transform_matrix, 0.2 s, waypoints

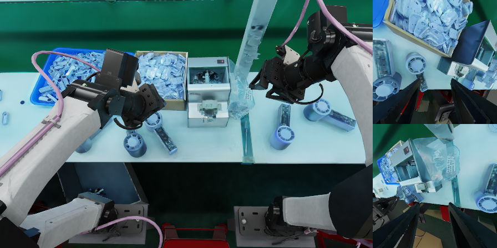R 309 -178 198, 21 44 -88, -20 -86 -47, 51. L 281 102 144, 35 -35 -87, 36 -80 47, 56. Camera -5 -1 704, 39 2 -92, 2 -100 -2
right matrix: 0.958 -0.200 0.208 0.309 -0.274 -0.858 0.435 -0.178 0.091 -0.474 -0.876 0.198; gripper: 0.051
left matrix: 0.863 0.362 0.354 0.281 0.481 -0.803 -0.351 0.102 0.157 0.473 -0.867 0.144; gripper: 0.056

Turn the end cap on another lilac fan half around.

right matrix: 0.957 -0.168 0.237 0.268 -0.287 -0.659 0.695 -0.097 0.039 -0.734 -0.679 0.228; gripper: 0.050
left matrix: 0.920 0.359 0.157 0.270 0.368 -0.929 -0.028 0.177 0.135 0.084 -0.987 0.106
